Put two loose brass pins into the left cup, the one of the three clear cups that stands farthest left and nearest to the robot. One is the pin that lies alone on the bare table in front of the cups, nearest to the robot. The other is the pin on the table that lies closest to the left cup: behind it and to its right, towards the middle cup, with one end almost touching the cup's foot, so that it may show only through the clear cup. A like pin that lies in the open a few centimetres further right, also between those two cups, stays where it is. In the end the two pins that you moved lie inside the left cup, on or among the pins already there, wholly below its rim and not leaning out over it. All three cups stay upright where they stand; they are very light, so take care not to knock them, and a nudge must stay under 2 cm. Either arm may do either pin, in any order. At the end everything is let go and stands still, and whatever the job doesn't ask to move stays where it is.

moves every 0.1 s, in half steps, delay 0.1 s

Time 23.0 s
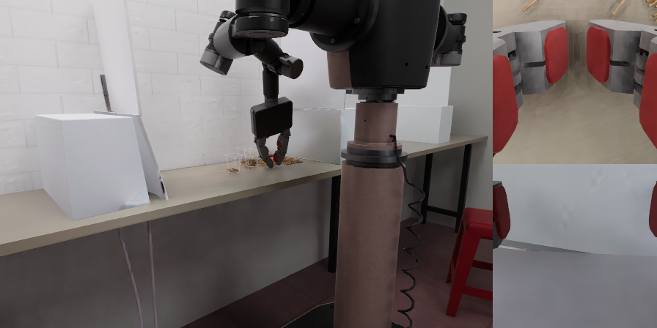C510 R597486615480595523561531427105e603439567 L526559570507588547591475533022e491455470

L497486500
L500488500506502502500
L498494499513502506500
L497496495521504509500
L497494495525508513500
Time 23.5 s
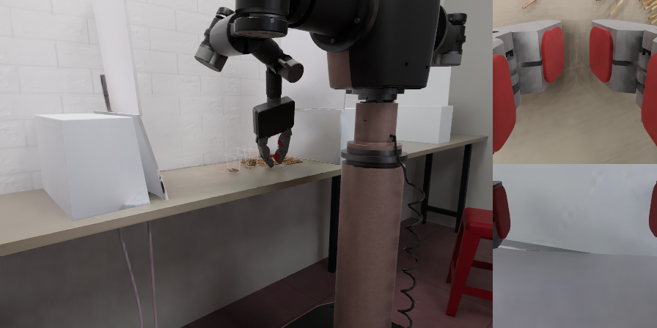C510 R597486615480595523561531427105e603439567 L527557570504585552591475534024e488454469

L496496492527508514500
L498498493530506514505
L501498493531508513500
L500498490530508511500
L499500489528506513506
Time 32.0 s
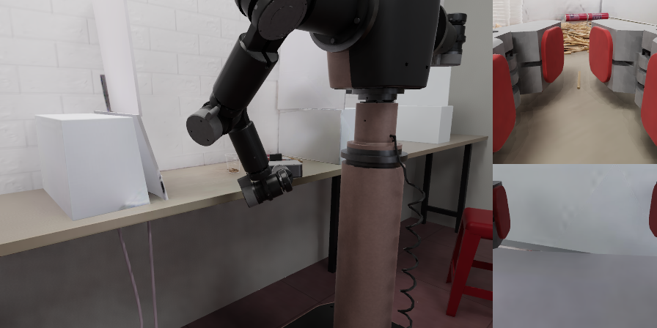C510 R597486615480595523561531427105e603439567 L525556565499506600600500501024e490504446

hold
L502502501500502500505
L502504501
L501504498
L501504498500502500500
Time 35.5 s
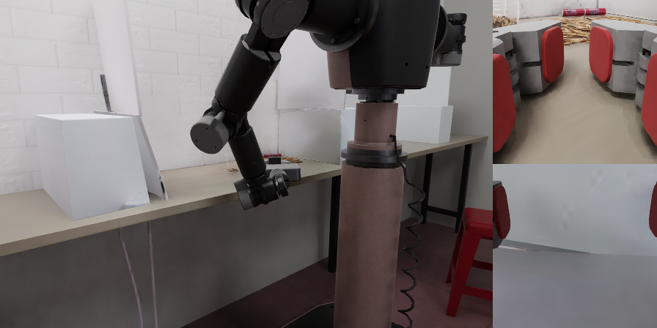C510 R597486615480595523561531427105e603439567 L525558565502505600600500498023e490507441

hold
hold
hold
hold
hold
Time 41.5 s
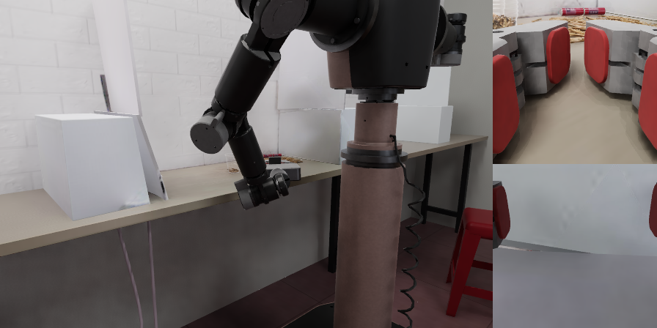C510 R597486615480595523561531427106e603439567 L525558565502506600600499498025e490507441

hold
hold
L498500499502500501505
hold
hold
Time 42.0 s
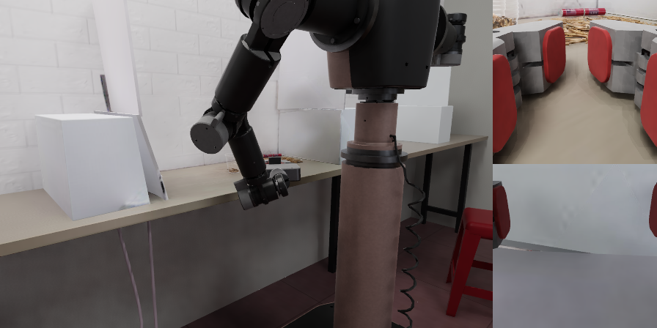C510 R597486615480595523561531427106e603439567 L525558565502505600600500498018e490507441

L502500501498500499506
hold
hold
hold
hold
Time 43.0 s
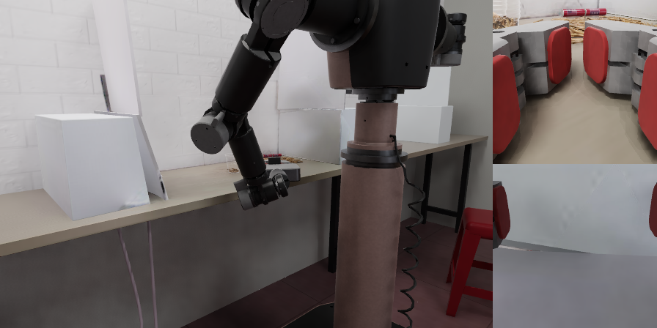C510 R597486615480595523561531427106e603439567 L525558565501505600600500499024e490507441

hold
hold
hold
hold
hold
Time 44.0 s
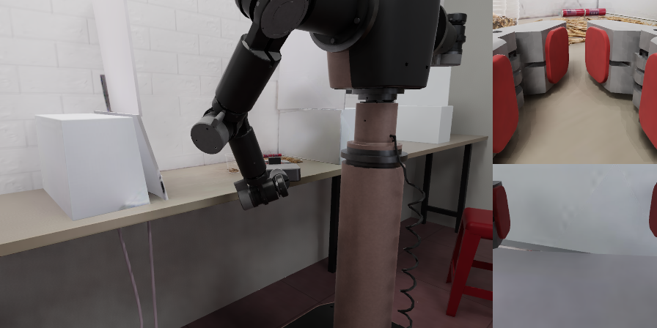C510 R597486615480595523561531427106e603439567 L525558565502505600600500498022e490507441

L500494500
L500486500500500500506
L503484503498500499508
L505486504
L505492504500500500505
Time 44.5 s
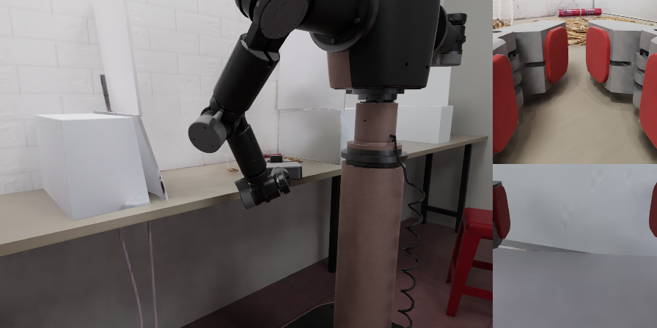C510 R597486615480595523561531427106e603439567 L527557564502506600600500498023e489506441

L506496502
L506498502e505508488
L506500502e503508487
L503500503500500500508
L503500503
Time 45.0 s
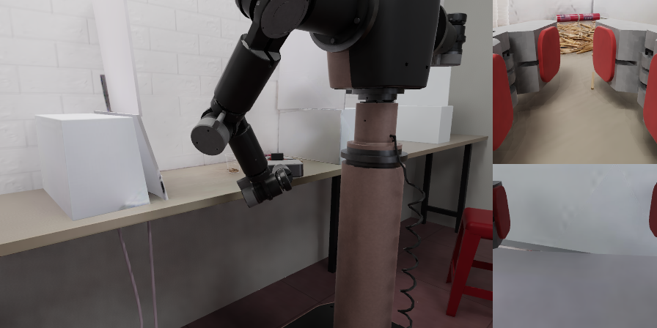C510 R597486615480595523561531427106e603439567 L527555565502506600600500498029e489507441

hold
L504500501500500500505
L503500503
L503498503
L503498503e503508490
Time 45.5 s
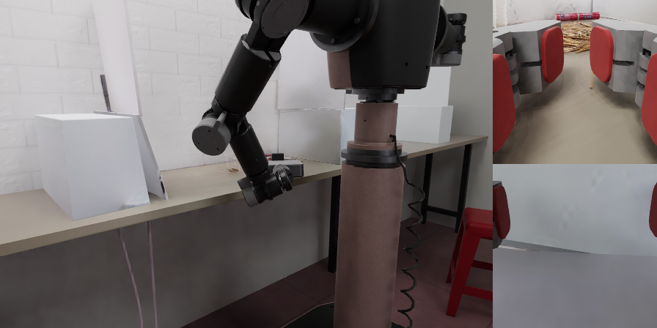C510 R597486615480595523561531427106e603439567 L528556566502506600600501498019e489507441

L506500502500500500509e506508489
hold
L503500503
L503500503500500500506
hold
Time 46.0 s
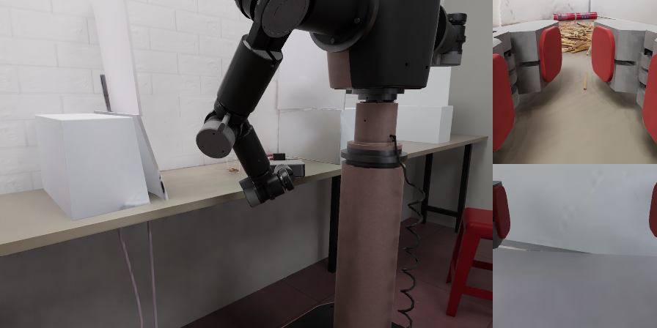C510 R597486615480595523561531427106e603439567 L529556566502506600600501498028e490508440

hold
hold
L500500500501500498505
hold
hold
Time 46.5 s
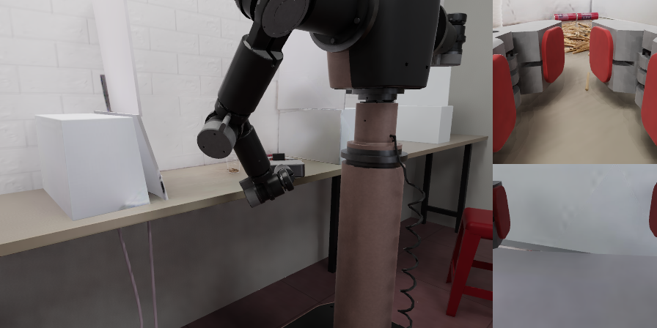C510 R597486615480595523561531427106e603439567 L529556567502506600600500498022e491508440

L500500500500500500508
hold
hold
L500500500500500500506
hold
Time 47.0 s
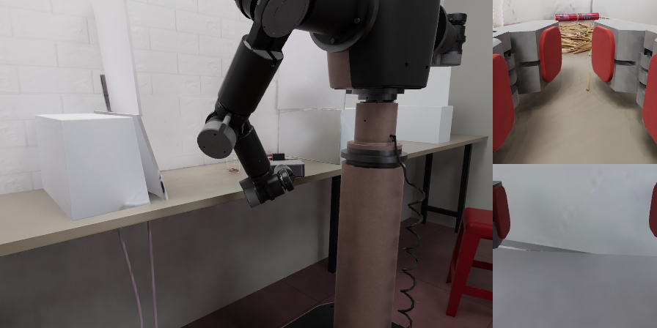C510 R597486615480595523561531427106e603439567 L528556567502506600600500498029e491508440

hold
L500500500500500500505
L500498500500500500505
hold
hold
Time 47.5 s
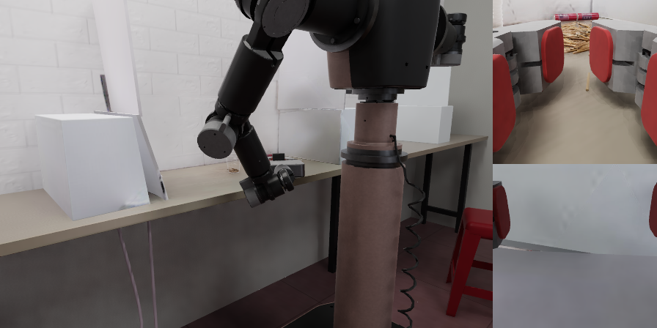C510 R597486615480595523561531427106e603439567 L529556567502506600600500498019e491508440

L500500500500500500508
hold
hold
L500500500500500500505
L500500500500500500505
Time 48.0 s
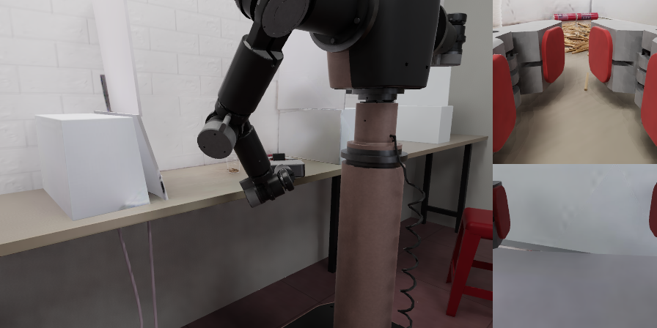C510 R597486615480595523561531427106e603439567 L529556567502506600600500498029e491508440

hold
hold
L500502500500500500508
hold
hold
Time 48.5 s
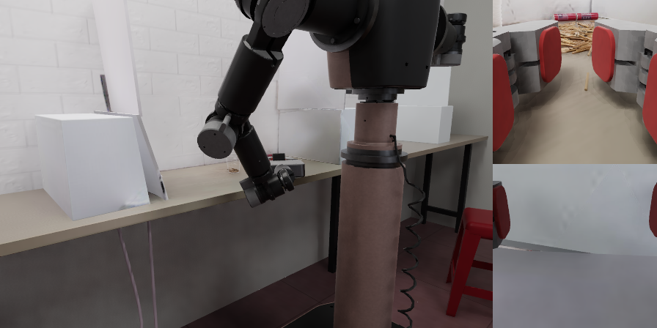C510 R597486615480595523561531427106e603439567 L529556567502506600600500498024e491508440

L500500500500500500506
hold
hold
hold
L500500500500500500507
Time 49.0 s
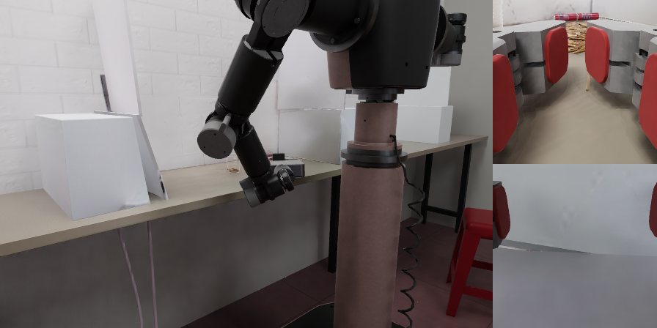C510 R597486615480595523561531427106e603439567 L528556567502506600600500498025e491508440

hold
hold
L500500500500500500506
hold
hold
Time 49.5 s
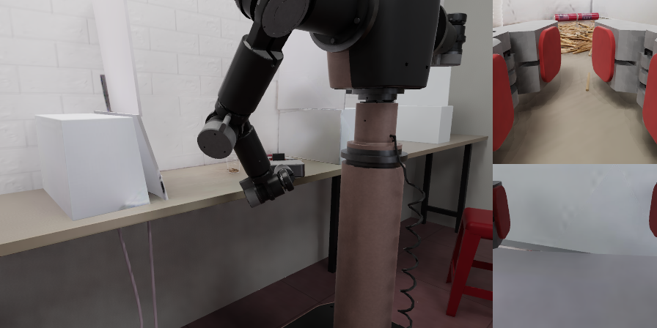C510 R597486615480595523561531427106e603439567 L528556567502506600600500498025e491508440

L500500500500500500505
L500500500500500500505
hold
hold
L501500498500500500509
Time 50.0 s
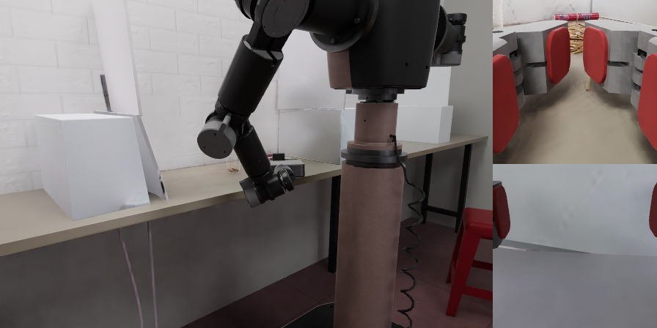C510 R597486615480595523561531427106e603439567 L529556567502506600600500498024e491508440

hold
hold
L500500500500500500506
hold
hold
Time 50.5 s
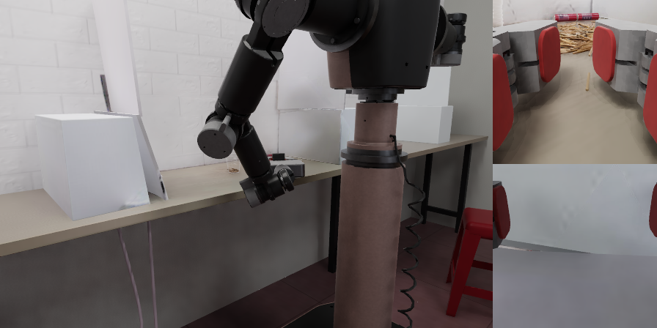C510 R597486615480595523561531427106e603439567 L529556567502506600600500498025e491508440

hold
L499500502500500500508
hold
L504500498
L508500496500502500500
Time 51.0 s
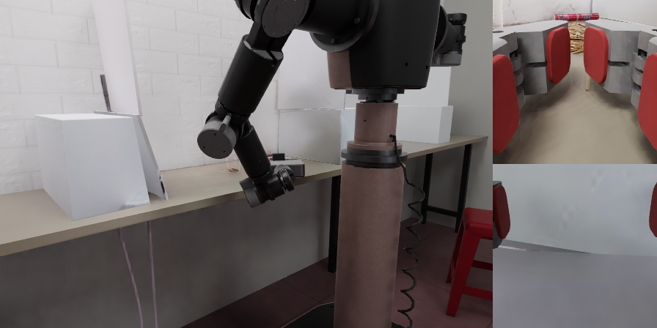C510 R597486615480595523561531427106e603439567 L529556567502506600600500498024e491508440

L508502496499504502500
hold
L501502498
L504504498500502500500
L505504497
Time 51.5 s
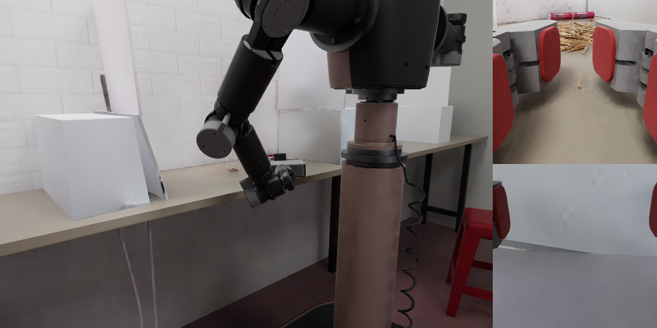C510 R597486615480595523561531427106e603439567 L530556566503506600600500497027e490508440

L504502498
L503502500500502500500
L501502498
L500504500e503508487
L500506500e506508487
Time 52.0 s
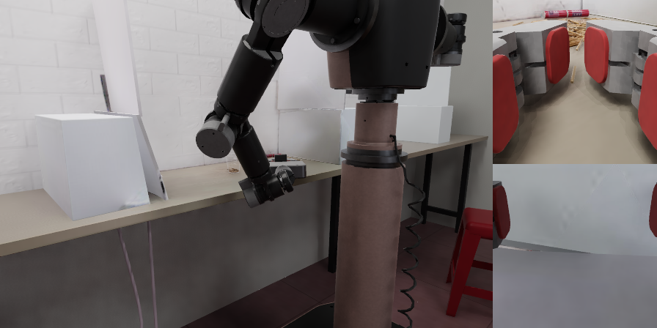C510 R597486615480595523561531427106e603439567 L532557566505506600600500495024e490508439

L498506499
L500504500
L500502500
L500504500
L500504500500500500495
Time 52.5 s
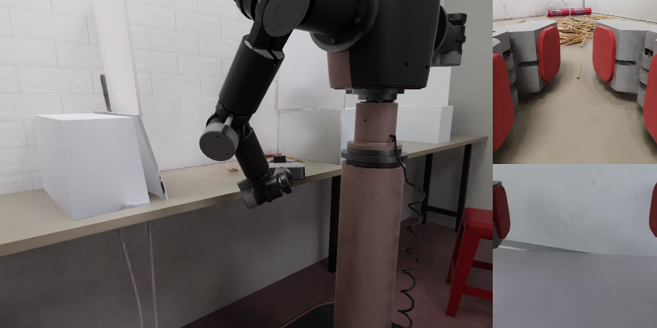C510 R597486615480595523561531427106e603439567 L530558566504506600600501495026e491509438

L500504500
L500506500500500500509
L500504500
hold
hold
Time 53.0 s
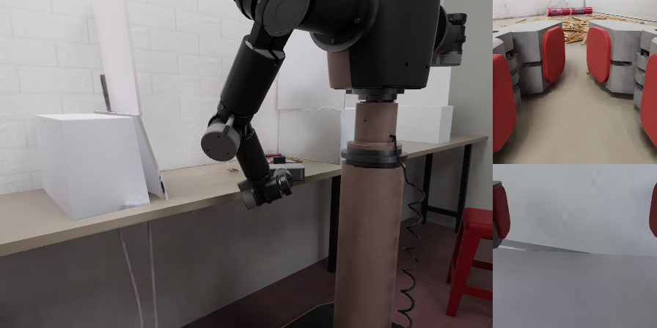C510 R597486615480595523561531427106e603439567 L530558566504506600600500496023e492509438

hold
hold
hold
hold
hold
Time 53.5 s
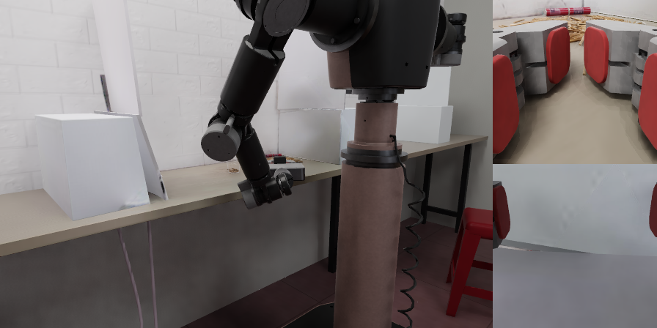C510 R597486615480595523561531427106e603439567 L531558566505506600600500495020e492509438

hold
hold
hold
L500500500500500500505
hold
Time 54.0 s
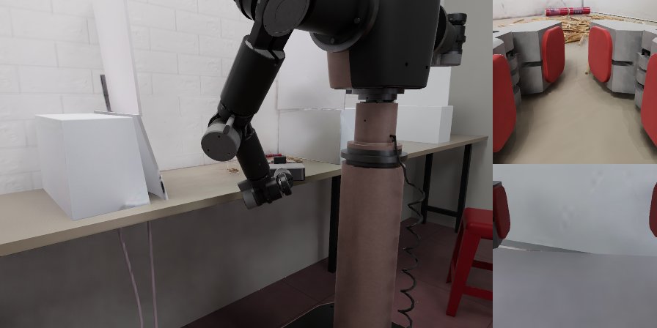C510 R597486615480595523561531427106e603439567 L531558566505506600600500495022e492509438

hold
hold
hold
hold
L500500500500500500505
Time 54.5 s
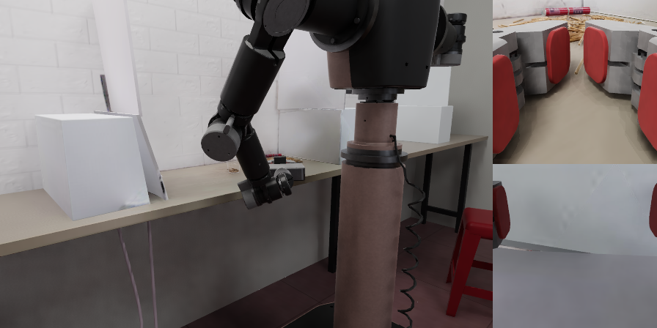C510 R597486615480595523561531427106e603439567 L531558566505506600600500495022e492509438

hold
hold
L500500500500500500505
hold
hold
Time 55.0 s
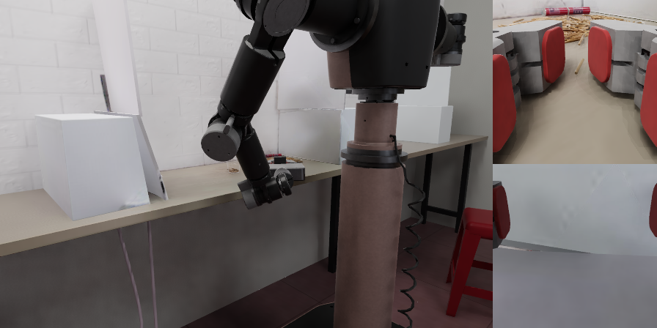C510 R597486615480595523561531427106e603439567 L531558566505506600600500495021e492509438

hold
hold
hold
hold
L500500500500500500505
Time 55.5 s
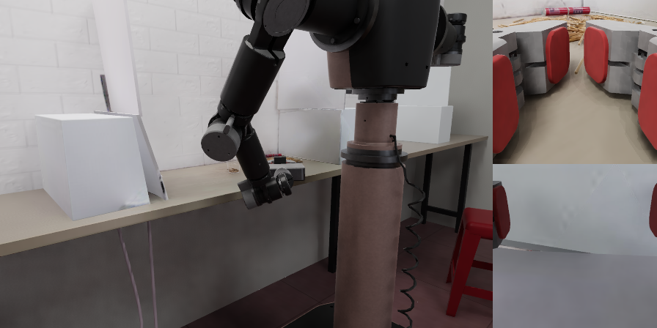C510 R597486615480595523561531427106e603439567 L531558566505506600600500495022e492509438

hold
hold
L500500500500500500506
hold
hold
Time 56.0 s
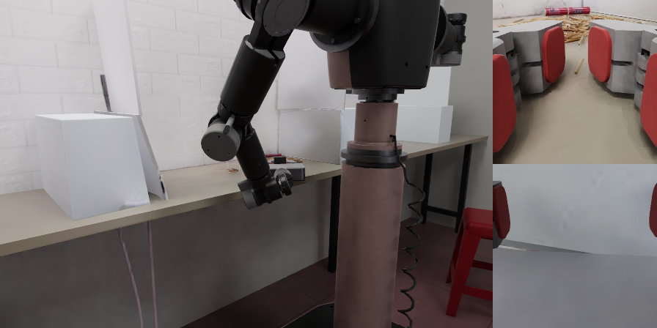C510 R597486615480595523561531427106e603439567 L531558566505506600600500495021e492509438

hold
hold
hold
hold
hold
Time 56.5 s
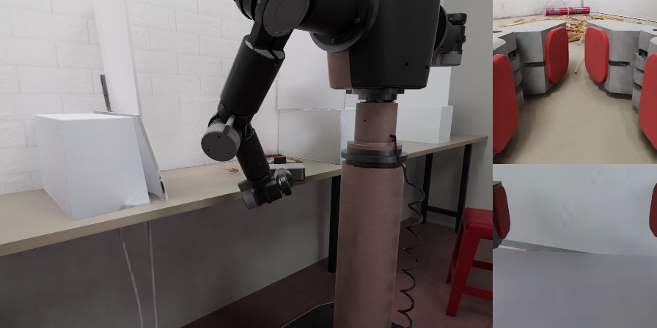C510 R597486615480595523561531427106e603439567 L531558566505506600600500495022e492509438

hold
hold
L500500500500500500505
L500500500
hold
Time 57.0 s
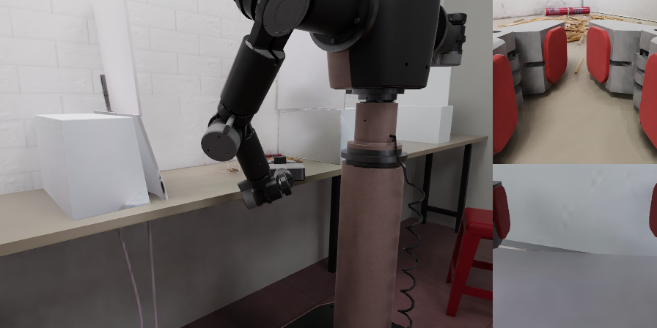C510 R597486615480595523561531427106e603439567 L531558566505506600600500495018e492509438

L500500500500500500506
hold
hold
L500500500500500500506
L500500500
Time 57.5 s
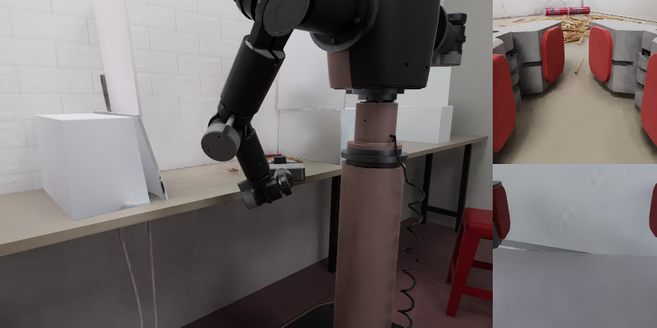C510 R597486615480595523561531427106e603439567 L531558566505506600600500495024e492509438

hold
hold
hold
hold
hold
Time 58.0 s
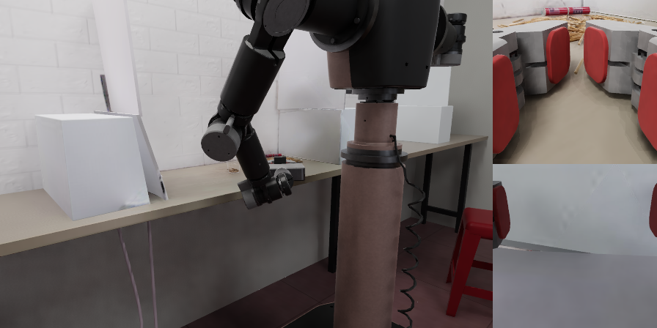C510 R597486615480595523561531427106e603439567 L531558566505506600600500495020e492509438

hold
hold
hold
L501500498500500500506
hold
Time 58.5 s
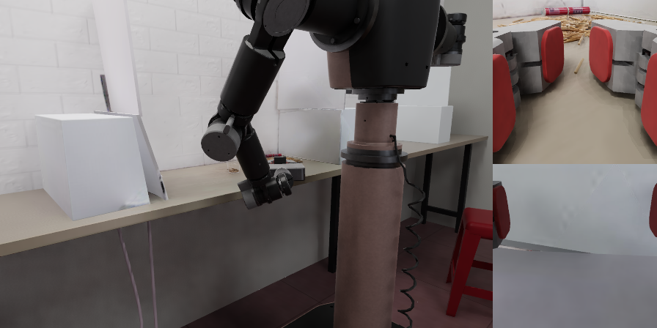C510 R597486615480595523561531427106e603439567 L531558566505506600600500495023e492509438

hold
L500500500500500500505
hold
hold
L502496504500500500505
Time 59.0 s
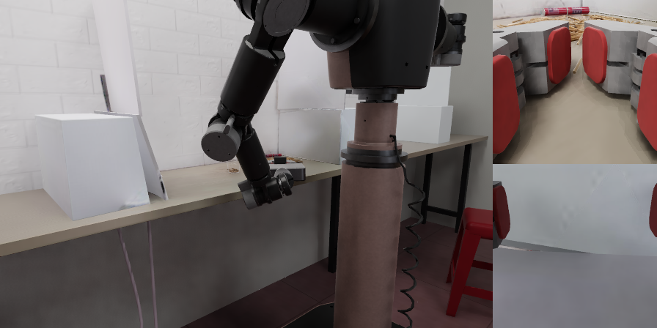C510 R597486615480595523561531427106e603439567 L531558566505506600600501495023e492509438

L502494507
L502496507
L502502504
L502502504
L503502503
